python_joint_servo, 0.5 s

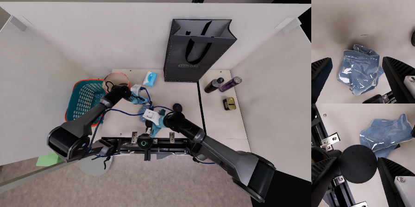R joints 50 79 -54 21 49 -23, 149 4 119, 2 46 -89, 90 -40 -19, 74. L joints -26 98 -69 -20 57 -5, 290 66 71, 2 -34 -94, -19 -92 33, 93. Camera 110 -25 690, 28 0 -96, 1 -100 0
right.servo_j([0.879, 1.382, -0.946, 0.367, 0.856, -0.400])
right.gripper.move(0.074)
left.servo_j([-0.457, 1.715, -1.198, -0.355, 0.987, -0.093])
left.gripper.move(0.093)

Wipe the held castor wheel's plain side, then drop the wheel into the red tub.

right.servo_j([0.785, 1.369, -1.077, 0.673, 0.844, -0.255])
right.gripper.move(0.055)
left.servo_j([-0.273, 1.476, -1.151, -0.620, 1.044, 0.095])
left.gripper.move(0.094)
